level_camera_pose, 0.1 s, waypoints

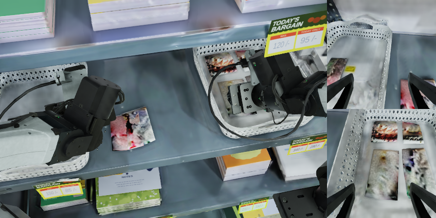R 205 618 533, -18 72 67, 96 -1 27, 86. L -188 577 465, -29 52 81, 94 0 33, 86. Camera 695, 0 79 62, 100 0 0
R551655383482572567596499527086 L453644366471552581594500533086

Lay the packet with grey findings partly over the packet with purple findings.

R551654383482571568596499526086 L439646366476550584596497529092
